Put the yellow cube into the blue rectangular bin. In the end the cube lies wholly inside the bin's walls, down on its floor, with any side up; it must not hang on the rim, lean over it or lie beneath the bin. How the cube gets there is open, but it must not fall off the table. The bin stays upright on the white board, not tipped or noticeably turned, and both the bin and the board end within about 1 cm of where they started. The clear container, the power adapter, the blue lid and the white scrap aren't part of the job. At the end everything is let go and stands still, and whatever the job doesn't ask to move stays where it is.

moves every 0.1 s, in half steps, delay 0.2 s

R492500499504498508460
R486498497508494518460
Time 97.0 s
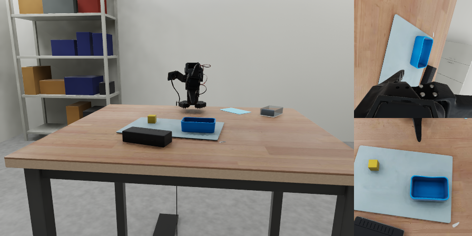C513 R514539472498565424489575565114

R476498496515492524460
R470496494517488529460
R468498495521488531471
R468500495522486529483
R468502495522484527495
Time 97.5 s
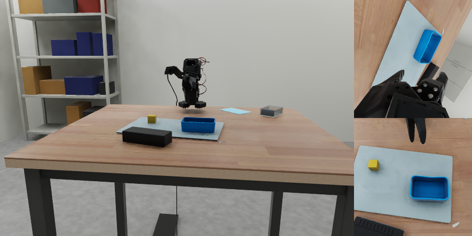C513 R508539471489574434469561573049

R468502495523484525500
R468502495524482523500
R466502494522480521500
R468504495525478520500
R468506495526476518500
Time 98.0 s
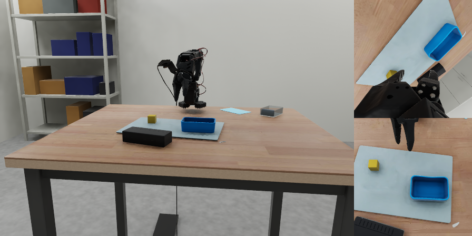C513 R499539470481582447445536575044

R469508497524476515500
R469508497525476513500
R470508496526474511500
R468510495524472511500
R470510496523470508500
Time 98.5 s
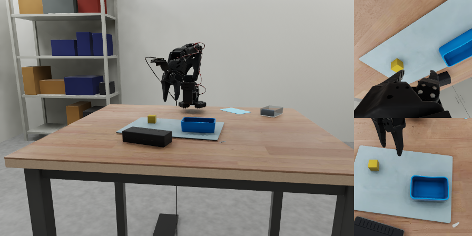C513 R492540469480590461426512566044

R472512496523470506500
R472512496522468504500
R473514497520470503500
R484508496512482502500
R488508498510482501500
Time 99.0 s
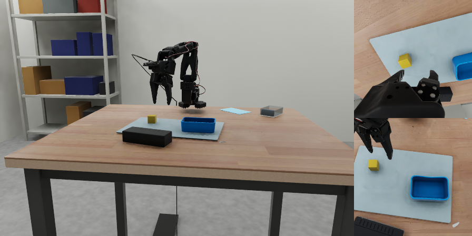C513 R484542468483595474410496544044

R486510497510478501500
R486512497511480500500
R490508499509486499500
R492508499506486500500
R490510499508482501500
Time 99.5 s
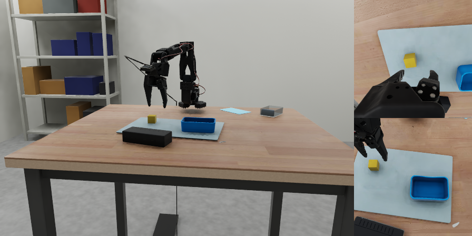C513 R481544467486597480405493530044

R490512499509482499500
R492510499507486498500
R496506501504492499500
hold
hold
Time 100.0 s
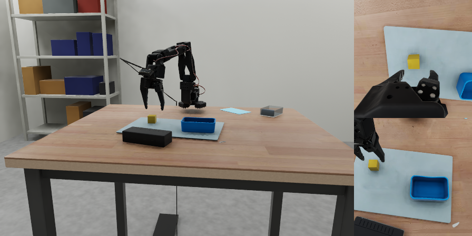C513 R479546467489598484402492519044

hold
R500516500
R500528500
R500530500
R503524503
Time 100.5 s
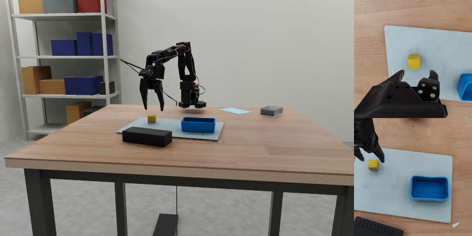C513 R479548466488598484402491518044

R501520503
R500518500
R500518500
R500518500
R500518500
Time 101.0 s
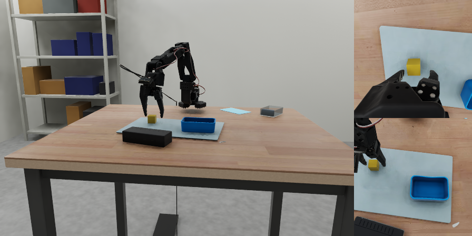C513 R479553466488598484402491518044

R501514503
R501508503
R502504501
hold
hold
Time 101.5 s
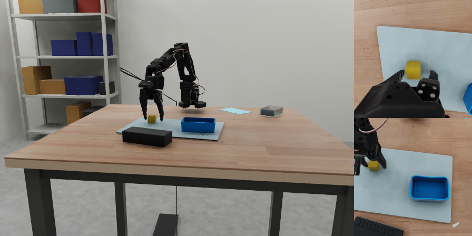C513 R479555466489598484402492518044

hold
R500502500500498500460
R501502503503498499460
R500500500500500500467
R500500500500500500477
R500500500500500500477
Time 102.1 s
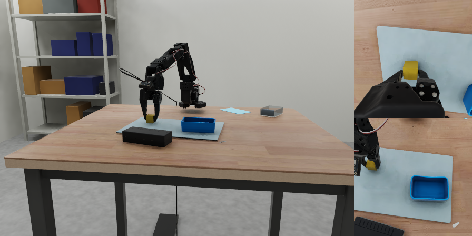C513 R479555466489598484402491517024

R500500500500500500477
R503484499
R505470498501502498490
R522454487499504497490
R534440472494506500490
R548448462492502499490
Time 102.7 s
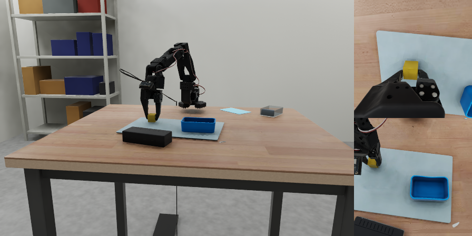C513 R481552467492599488402494519024

R555462460492498497490
R549472464494496498490
R550478462494496498490
R557484461497496497490
R553488464497494497490
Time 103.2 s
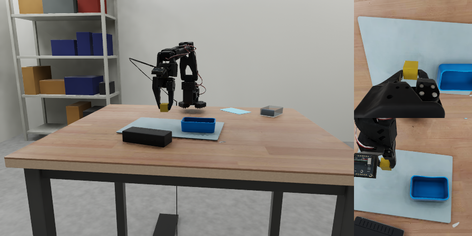C513 R493543458493598483402497520024

R553494466
R553498466498500495490
R549500469
R533498480
R527500484
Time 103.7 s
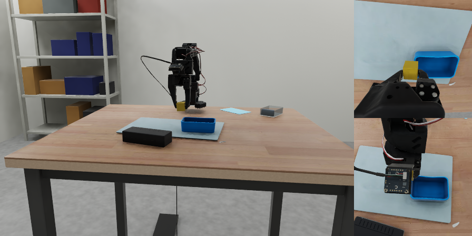C513 R506542449497598482402500518024

R525502483499500497490
R524504485
R519502488
R519500490
R516500491499502497490
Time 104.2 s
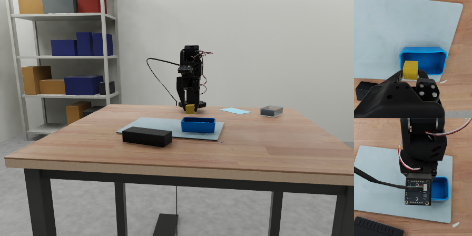C513 R511543446498598482401502517024

R516500491
R514500490
R513500492
R510498495
R505496498
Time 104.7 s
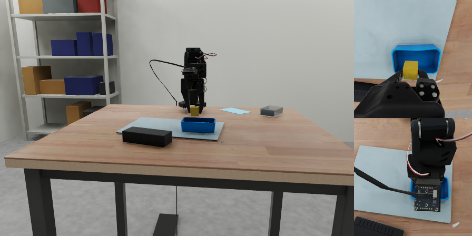C513 R514544444499598481402503518024

R503496499
R503496499
R503496499
R503496499
R503498499
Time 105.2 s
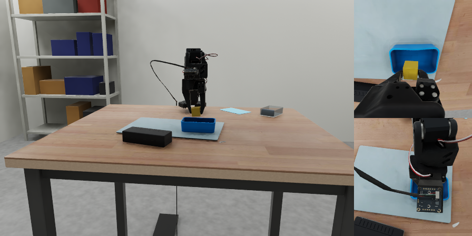C513 R515544443499598481402503518023

hold
hold
hold
R506508502
R508516503
R506526502
